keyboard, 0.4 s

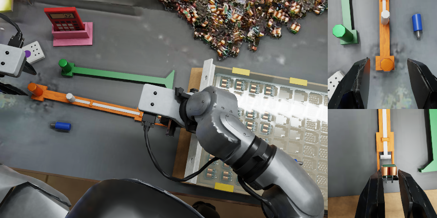R 2 670 147, -44 89 13, 23 -3 97, 18. L -270 648 207, 52 84 -16, -23 -4 -97, 41. Camera 724, 0 97 23, 100 0 0

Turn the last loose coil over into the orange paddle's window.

R> f5 w1 k2 e1 l2 x13 L> a6 f4 w2 i2 e1 j2
